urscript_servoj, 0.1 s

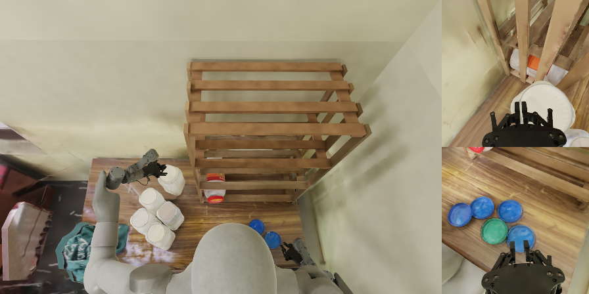R joints -63 36 9 -102 15 -11 23, 162 -293 170, 61 42 -67, 57 -82 0, 15. L joints -20 49 11 -81 -12 25 -63, 507 307 377, 49 -58 -65, -80 -60 -6, 4. Camera 43 40 1412, 49 -1 -87, -1 -100 1
servoj([-1.1012, 0.6283, 0.1495, -1.7753, 0.2662, -0.1941, 0.4013]) # right
rq_move(199) # right
servoj([-0.3514, 0.8491, 0.1863, -1.4160, -0.2130, 0.4374, -1.1068]) # left
rq_move(242) # left

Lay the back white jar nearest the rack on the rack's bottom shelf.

servoj([-0.3094, 0.9502, 0.1538, -1.5757, -0.2954, 0.4857, -1.1252]) # left
rq_move(255) # left
